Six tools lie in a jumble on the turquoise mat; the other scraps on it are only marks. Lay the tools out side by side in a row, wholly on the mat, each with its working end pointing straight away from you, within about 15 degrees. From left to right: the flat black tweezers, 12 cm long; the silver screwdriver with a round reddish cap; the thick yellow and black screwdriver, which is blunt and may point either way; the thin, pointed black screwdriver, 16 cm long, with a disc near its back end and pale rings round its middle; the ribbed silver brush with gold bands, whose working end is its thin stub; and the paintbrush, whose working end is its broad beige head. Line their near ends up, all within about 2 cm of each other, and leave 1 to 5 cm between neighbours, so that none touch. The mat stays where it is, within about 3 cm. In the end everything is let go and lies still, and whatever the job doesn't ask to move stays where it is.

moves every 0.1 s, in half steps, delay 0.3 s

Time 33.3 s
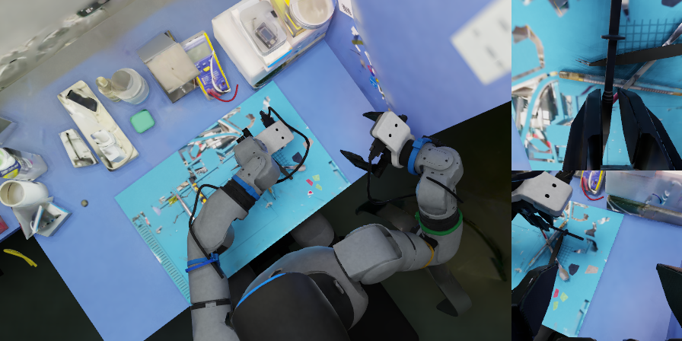C585 R548699287431560540552505585082e586693236 L502734280509599510558503419013e483680240

L483502483500550500490
L481502486500550500490
L478502486500548500490
L478502486500548500490
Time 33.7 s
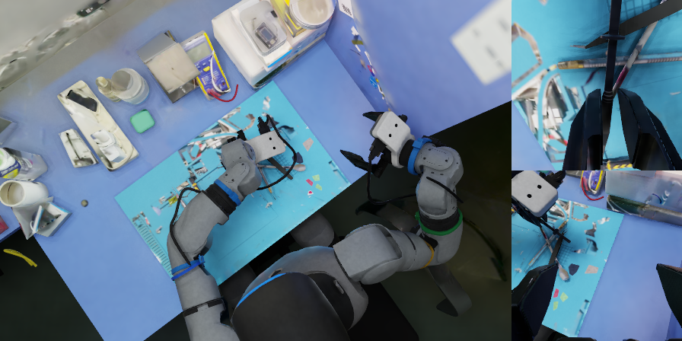C585 R548699287431560540552505585082e586693236 L498735277512599507536503407013e474679238

L481502486500548500490
L478502486500548500490
L475500487500546500490
L478500486500548500490
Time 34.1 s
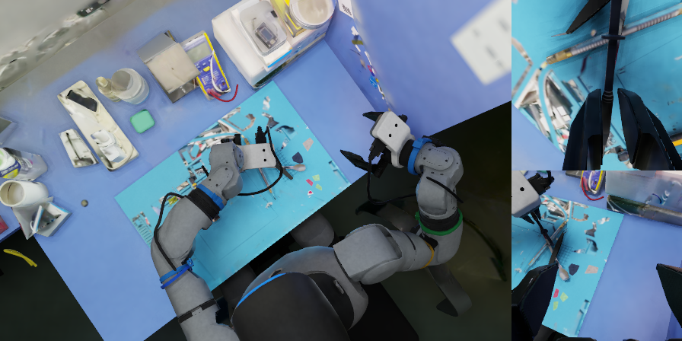C585 R548699287431560540552505585082e586693236 L493735275513599503509502400013e468677236

L475500487500546500490
L475500487500548500490
L473500490500546500490
L471500489500546500490
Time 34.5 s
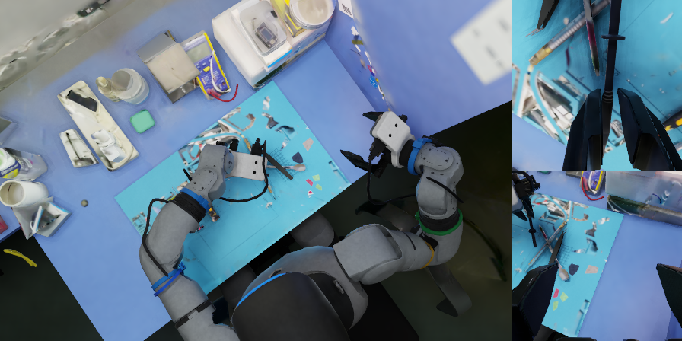C585 R548699287431560540552505585082e586693236 L489735272514599499481501402013e464676233

L472500487500546500490
L469500488502544501490
L471500486500544500490
L469504488500544500490
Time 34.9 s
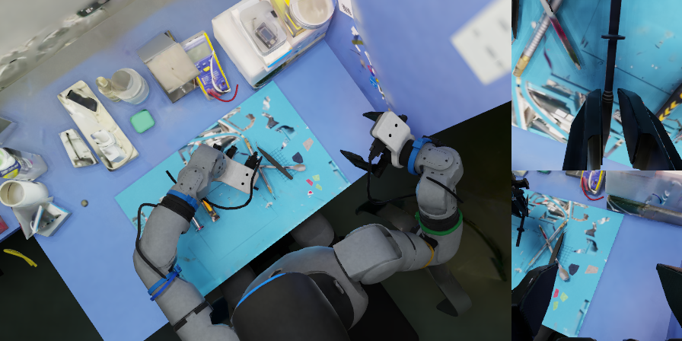C585 R548699287431560540552505585082e586693236 L485736269513599494455501411013e461676232

L469508488499544502490
L479518492500534500490
L487526493500522500490
L494528495500512500490
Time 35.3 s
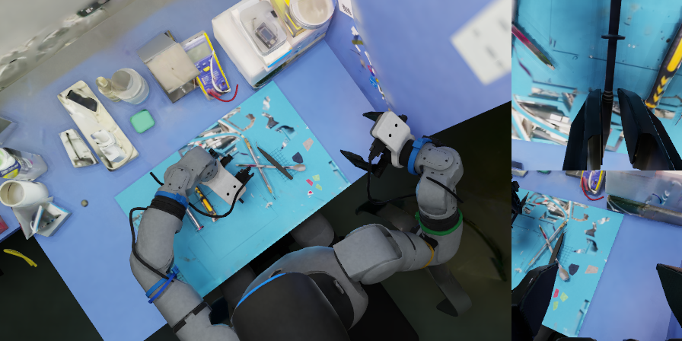C585 R548699287431560540552505585082e586693236 L479736267510599491433500426013e460676231

L492524497500506500490
L496520499498504499490
L497514498
L500514500
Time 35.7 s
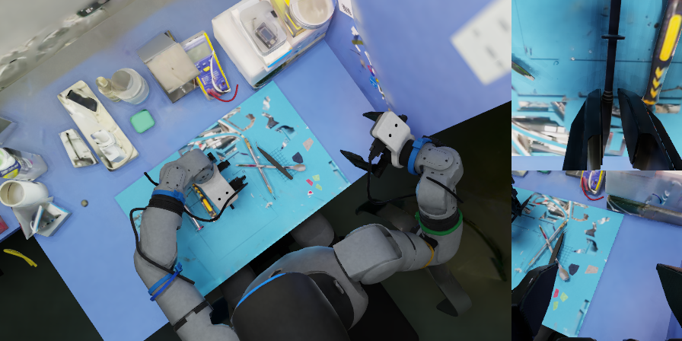C585 R548699287431560540552505585082e586693236 L477740266508599489423499436013e462677232

L498516499
L498518499
L498512499
L498506499
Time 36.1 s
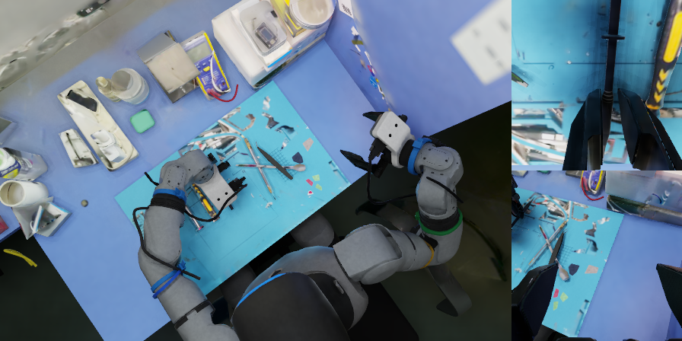C585 R548699287431560540552505585082e586693236 L477742266508599489422499438013e463679232

hold
hold
L501504498
hold
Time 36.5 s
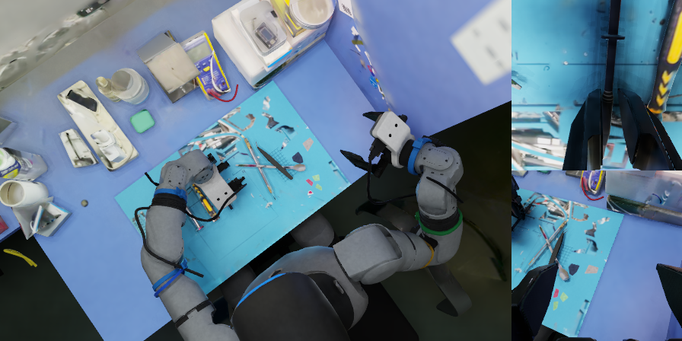C585 R548699287431560540552505585082e586693236 L477744266508599489422499438013e464680232

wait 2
L501502498501500498514
L500500500500500500514
L500484500500502500511
L499468502
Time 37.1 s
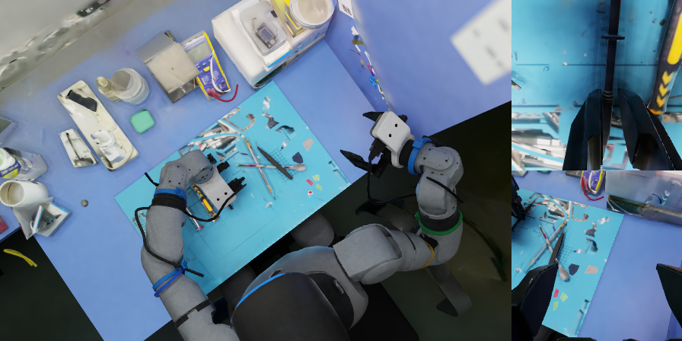C585 R548699287431560540552505585082e586693236 L477744265508599489422499437014e464680232

L511454508500500500500
L522450514503496500500
L544464524506494499500
L559478531507492497500
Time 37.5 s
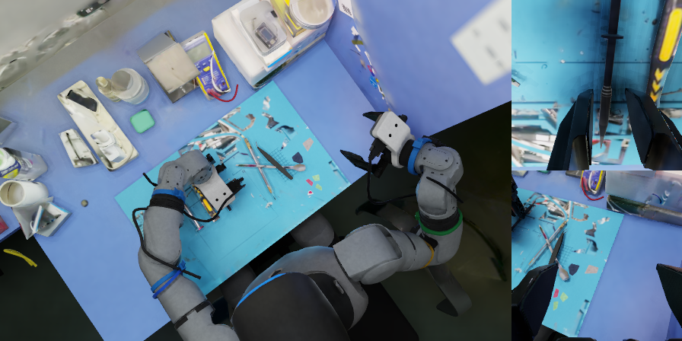C585 R548699287431560540552505585082e586693236 L476742265507599488422498438025e463679232

L565488537509490501495
L566488538510490503495
L566488538512490504500
L565488537512490504500
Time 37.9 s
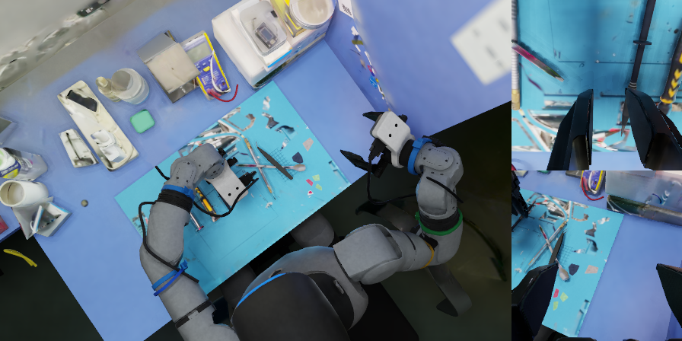C585 R548699287431560540552505585082e586693236 L484737269507599491424500436025e465676234

L540490527509492504500
L534490525509492504500
L530490524509492504500
L534490525509492504500
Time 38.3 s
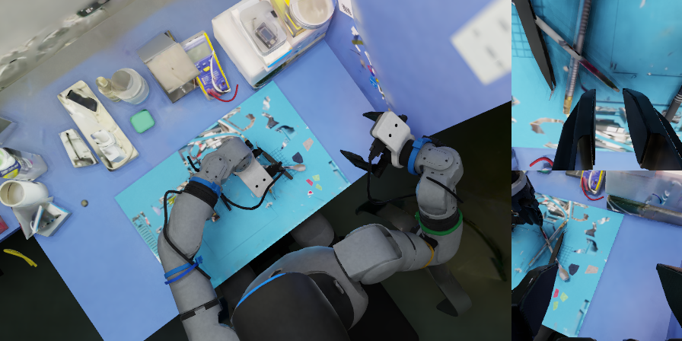C585 R548699287431560540552505585082e586693236 L496736274506600496426502433022e472677238

L523492519508494503500
L518492516508494503500
L515492516508496503500
L517492515506496505500
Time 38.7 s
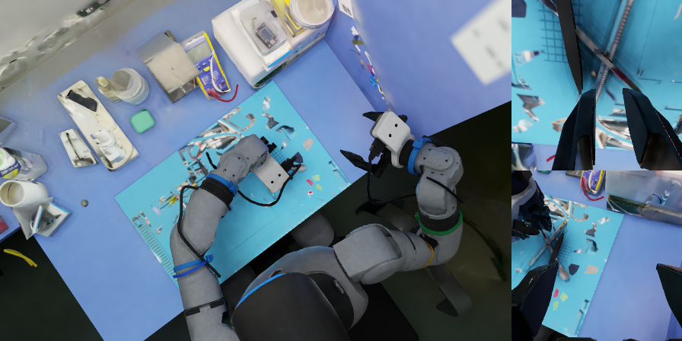C585 R548699287431560540552505585082e586693236 L502736277504600500428503430022e478677239

L515492513506498502500
L513492512506498502500
L511492513505498504500
L515494513505496504500
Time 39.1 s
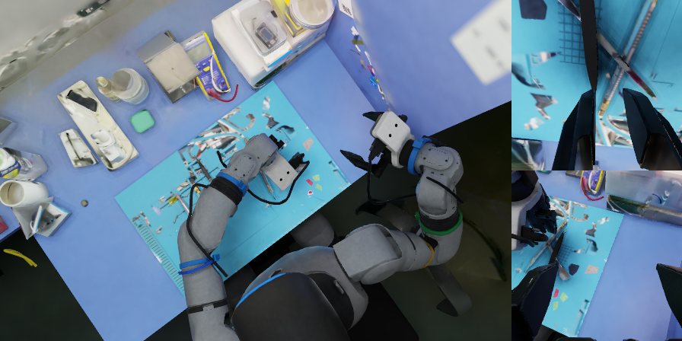C585 R548699287431560540552505585082e586693236 L506735279502600503430503429022e481677240

L509494509
L500494507
L496494505
L498494503
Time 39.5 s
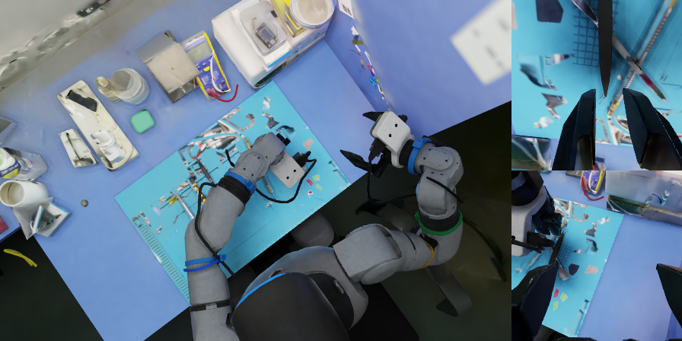C585 R548699287431560540552505585082e586693236 L508735280500600505430504428021e484677241

L499496504
L498496503
L498496503
hold
hold
